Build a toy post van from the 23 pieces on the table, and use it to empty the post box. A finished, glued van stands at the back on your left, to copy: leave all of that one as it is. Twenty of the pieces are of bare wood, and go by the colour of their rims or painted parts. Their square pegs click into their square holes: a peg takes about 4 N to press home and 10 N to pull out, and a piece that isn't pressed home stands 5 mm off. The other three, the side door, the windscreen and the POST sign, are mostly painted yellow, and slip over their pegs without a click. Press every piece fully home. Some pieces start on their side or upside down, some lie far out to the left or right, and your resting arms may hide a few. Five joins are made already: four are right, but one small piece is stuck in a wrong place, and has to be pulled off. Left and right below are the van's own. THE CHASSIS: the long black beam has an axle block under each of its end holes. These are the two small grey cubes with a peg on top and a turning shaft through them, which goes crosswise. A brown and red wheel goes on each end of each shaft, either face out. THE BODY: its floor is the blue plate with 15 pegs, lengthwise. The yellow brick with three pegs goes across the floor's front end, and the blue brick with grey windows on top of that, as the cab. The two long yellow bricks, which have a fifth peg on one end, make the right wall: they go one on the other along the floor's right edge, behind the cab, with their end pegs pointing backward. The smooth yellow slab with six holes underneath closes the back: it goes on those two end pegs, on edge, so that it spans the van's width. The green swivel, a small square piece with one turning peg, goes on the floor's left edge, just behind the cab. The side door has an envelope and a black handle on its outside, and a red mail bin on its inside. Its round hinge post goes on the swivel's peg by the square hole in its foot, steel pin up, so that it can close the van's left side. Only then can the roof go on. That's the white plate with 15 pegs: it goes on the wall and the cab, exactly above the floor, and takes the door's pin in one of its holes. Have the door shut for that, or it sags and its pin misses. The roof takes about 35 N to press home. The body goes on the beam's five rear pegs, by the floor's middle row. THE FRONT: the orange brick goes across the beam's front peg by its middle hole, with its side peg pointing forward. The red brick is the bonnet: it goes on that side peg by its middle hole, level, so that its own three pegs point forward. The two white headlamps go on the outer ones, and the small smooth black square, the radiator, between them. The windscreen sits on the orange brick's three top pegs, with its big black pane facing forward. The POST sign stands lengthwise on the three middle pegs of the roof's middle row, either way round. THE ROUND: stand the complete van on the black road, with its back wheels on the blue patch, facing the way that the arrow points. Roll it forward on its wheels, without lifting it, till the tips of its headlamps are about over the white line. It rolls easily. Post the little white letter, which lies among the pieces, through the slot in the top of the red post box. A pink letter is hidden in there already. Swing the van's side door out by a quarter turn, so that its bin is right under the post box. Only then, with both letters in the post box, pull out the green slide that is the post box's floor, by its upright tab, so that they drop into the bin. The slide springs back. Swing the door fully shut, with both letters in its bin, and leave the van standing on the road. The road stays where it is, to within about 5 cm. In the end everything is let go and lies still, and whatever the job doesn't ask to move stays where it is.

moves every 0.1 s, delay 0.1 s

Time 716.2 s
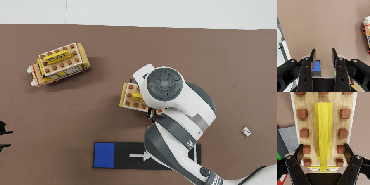C581 R514674269503600502518498598078e597592185 L400650236500600501507499600037e406581115

R450489504499492504490
R455489503499493503490
R452489501498493503490
R450489499498493504490
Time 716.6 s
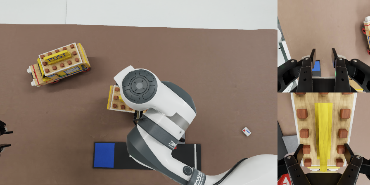C581 R504674268503600502512498599078e592596189 L400650236500600501507499600037e406581115

R455489499498494504490
R453490497499495504490
R452490495499495503490
R456489495499496503490
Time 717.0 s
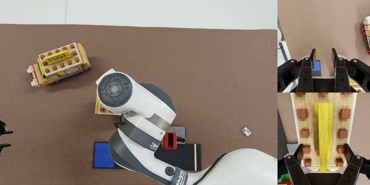C581 R492674266503600501506498600078e585601193 L400650236500600501507499600037e406581115

R454489491498497503490
R453489488498498504490
R458489489499499504490
R459489484499499504490
